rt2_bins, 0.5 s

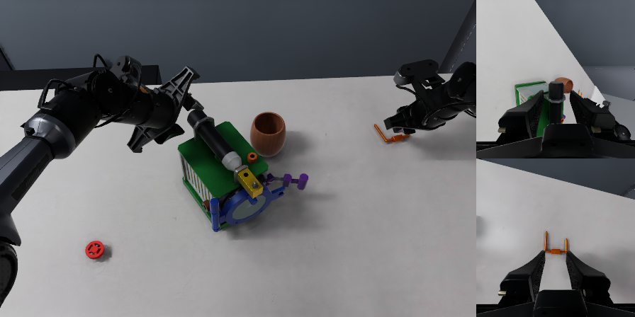R 532 -370 64, 43 10 -90, 22 -97 0, 39. L 481 76 178, 48 -46 -75, 38 -66 65, 48. Camera -8 16 719, 59 -4 -81, -6 -100 0

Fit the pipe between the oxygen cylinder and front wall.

0 127 127 126 129 130 127 144 128 128 128 128 128 128 130
